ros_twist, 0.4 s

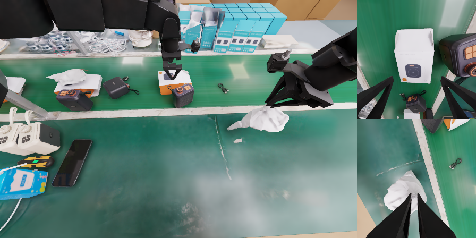R 413 -233 178, 10 26 -96, 96 -28 2, 12. L 649 50 114, 8 1 -100, -99 -12 -8, 99. Base. Camera 220 25 425, 50 -1 -87, -1 -100 0

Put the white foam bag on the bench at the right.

right_twist: {linear: {x: -0.056, y: -0.076, z: -0.086}, angular: {x: 0.02, y: 0.01, z: 0.02}}
right_gripper: {position: 0.000}
left_twist: {linear: {x: 0.011, y: -0.007, z: -0.012}, angular: {x: 0.00, y: -0.02, z: 0.03}}
left_gripper: {position: 0.099}
cmd_vel: {linear: {x: 0.000, y: 0.000}, angular: {z: 0.000}}
